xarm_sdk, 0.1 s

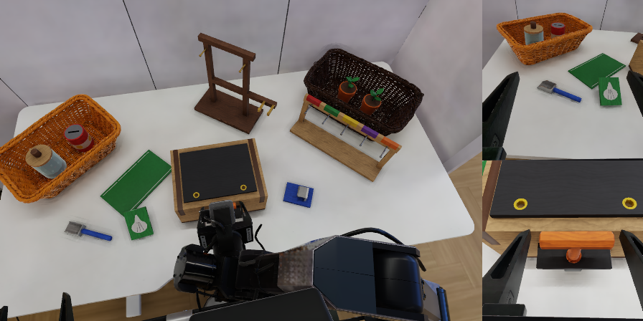R 260 9 118, 89 -2 -45, -2 -100 0, 81. L 120 337 207, 100 3 -4, 3 -100 7, 98. Camera 45 7 757, 46 -9 -89, -18 -98 0
right.set_servo_cartesian([260.3, 8.7, 117.9, -179.8, -63.1, -1.3])
right.set_gripper_position(702)
left.set_servo_cartesian([119.9, 337.2, 206.8, 120.5, -85.6, 61.0])
left.set_gripper_position(850)

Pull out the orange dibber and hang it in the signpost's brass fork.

right.set_servo_cartesian([264.7, 7.9, 113.9, -180.5, -62.6, -0.7])
right.set_gripper_position(695)
